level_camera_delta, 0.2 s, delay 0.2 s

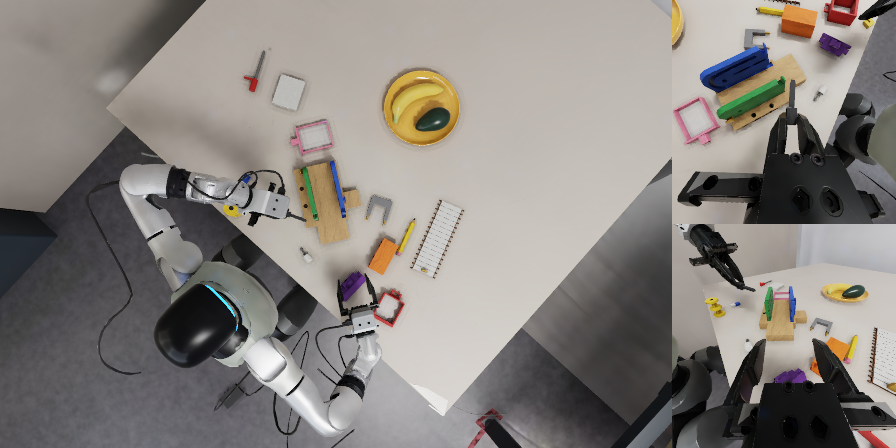R 40 1218 -89, -22 18 96, 98 1 22, 60. L -124 1202 74, 63 75 -22, -34 1 -94, 13. Camera 1327, 0 100 4, 100 0 0

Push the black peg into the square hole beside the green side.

R500500500500500500501 L466518538498473497487
